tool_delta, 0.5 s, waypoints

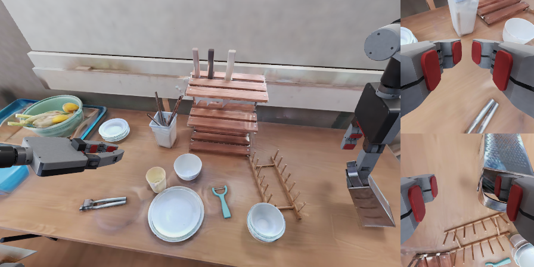R 520 529 394, 19 98 -6, -27 0 -96, 106. L -307 556 456, 49 65 58, 76 1 -65, 24. Base. Camera 714, 0 71 71, 100 0 0

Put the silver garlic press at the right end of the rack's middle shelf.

R499500504500500500500 L499499500500500500500 B500500500
